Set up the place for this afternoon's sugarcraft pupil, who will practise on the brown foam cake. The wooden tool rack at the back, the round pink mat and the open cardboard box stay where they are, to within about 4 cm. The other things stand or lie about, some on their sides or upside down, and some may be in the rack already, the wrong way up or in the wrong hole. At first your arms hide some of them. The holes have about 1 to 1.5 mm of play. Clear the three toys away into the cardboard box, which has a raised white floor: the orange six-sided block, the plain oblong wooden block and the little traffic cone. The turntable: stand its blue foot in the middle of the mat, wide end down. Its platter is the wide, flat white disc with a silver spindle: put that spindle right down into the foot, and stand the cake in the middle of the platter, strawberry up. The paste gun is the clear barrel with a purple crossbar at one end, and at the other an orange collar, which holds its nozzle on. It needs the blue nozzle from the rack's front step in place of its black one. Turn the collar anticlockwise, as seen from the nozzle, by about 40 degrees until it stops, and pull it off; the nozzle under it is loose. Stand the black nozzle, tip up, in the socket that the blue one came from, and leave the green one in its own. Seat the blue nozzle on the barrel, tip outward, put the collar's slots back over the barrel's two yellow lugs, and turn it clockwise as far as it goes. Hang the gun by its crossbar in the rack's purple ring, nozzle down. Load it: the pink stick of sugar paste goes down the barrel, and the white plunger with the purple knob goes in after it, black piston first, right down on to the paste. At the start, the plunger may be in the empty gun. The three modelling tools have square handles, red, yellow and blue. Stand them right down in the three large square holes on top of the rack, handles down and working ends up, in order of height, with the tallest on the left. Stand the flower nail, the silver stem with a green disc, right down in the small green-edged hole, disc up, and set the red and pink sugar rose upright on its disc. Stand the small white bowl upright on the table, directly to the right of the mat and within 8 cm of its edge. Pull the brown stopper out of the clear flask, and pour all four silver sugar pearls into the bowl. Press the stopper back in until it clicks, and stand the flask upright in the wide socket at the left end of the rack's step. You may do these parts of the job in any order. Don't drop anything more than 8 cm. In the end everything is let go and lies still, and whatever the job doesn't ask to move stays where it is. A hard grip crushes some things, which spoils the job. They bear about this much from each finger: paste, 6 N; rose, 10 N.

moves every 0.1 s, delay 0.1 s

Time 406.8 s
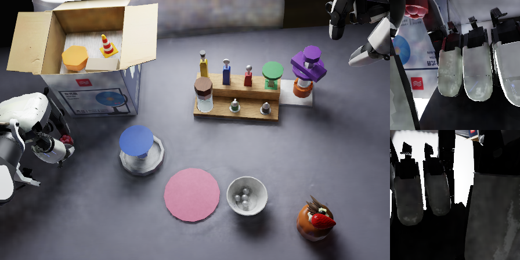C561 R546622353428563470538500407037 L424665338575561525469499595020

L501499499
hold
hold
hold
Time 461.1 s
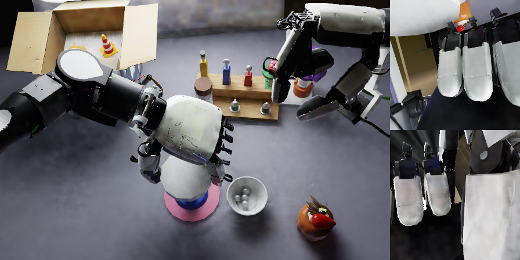C561 R520606319446500416579535450018 L484652313494571430600500492081

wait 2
L500502501
L501504502
L501506502
L501507501
L501507501
L500507501
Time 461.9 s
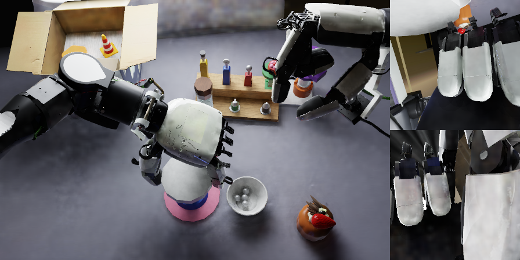C561 R520606319446500416579535450018 L484654313494571429600501492081

L500504502
L500501501
hold
hold
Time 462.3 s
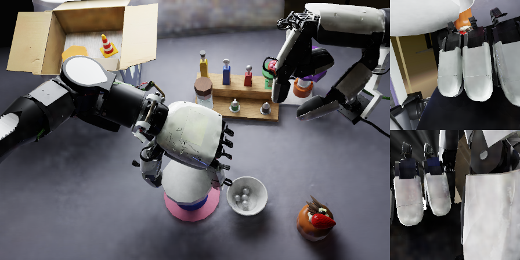C561 R520606319446500416579535450018 L484656313494570429600501492081

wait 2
R500501499496503493500 L501505501
R500501498492505487500 L501510500
R502499498492507486506 L500511500
R503496499493509487506 L500509500
R504499498495511486510 L500504500501500501514
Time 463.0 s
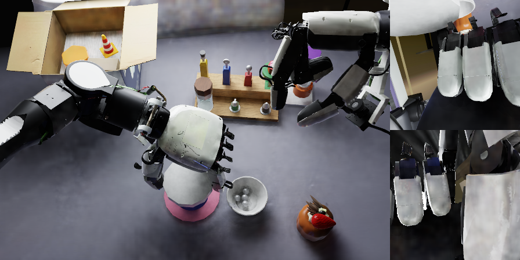C561 R520609317442500419580514442019 L484659313494571429600501492081

R504500497496511487510 L500502500501500500512
R505501494497512488513 L500501500501500500507
R506503493498514488511 L499501500500500501505
R507504491500515489513
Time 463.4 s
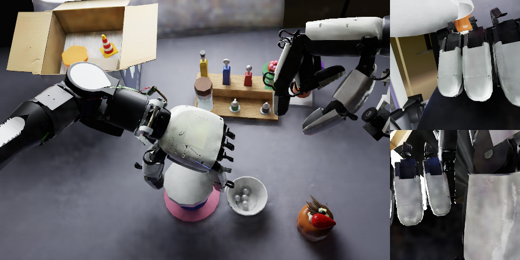C561 R521611316430507428571492430026 L484659314494571430600500492084

R507505491502515490511
R508507489503516491514 L498492502500500500506
R508508488504516491512 L498483505500500500506
R509511487506516491514 L499474508500500500506
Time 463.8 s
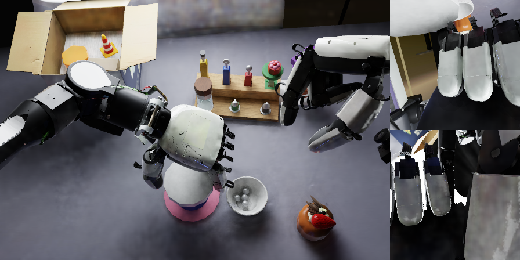C561 R524616313419520445552482417036 L484658314494571430600501492086

R508512486508516492511 L499470509501500500505
R507514485507514493514 L489471501
R508515485507511493511 L479472493
R507514487506509494509 L476477489
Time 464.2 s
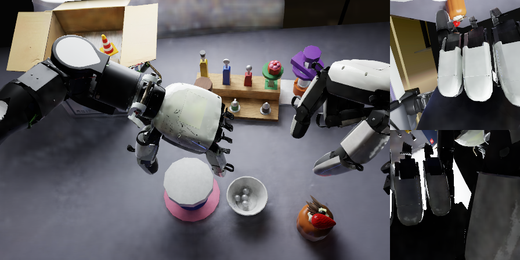C561 R527621310413534464532484407046 L483647315495571430600500493088

R507518486507507494516 L475478488
R508524485508506492515 L475476487
R510527485506505491512 L476476487
R508529485504501490510 L476477488
